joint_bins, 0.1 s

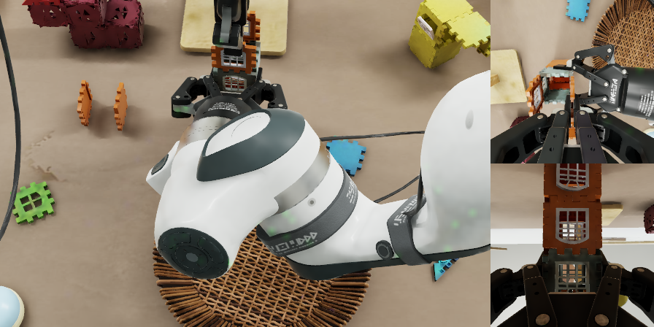R joints 6 25 45 -118 -107 120 -54, 567 35 112, 91 -7 -41, 7 100 0, 54. L joints -11 20 -29 -88 10 103 55, 545 38 201, -1 1 -100, -100 9 1, 6. Camera -7 2 867, 50 2 -86, 4 -100 0

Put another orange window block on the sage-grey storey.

128 128 128 128 128 128 128 43 128 128 128 128 128 128 128 0
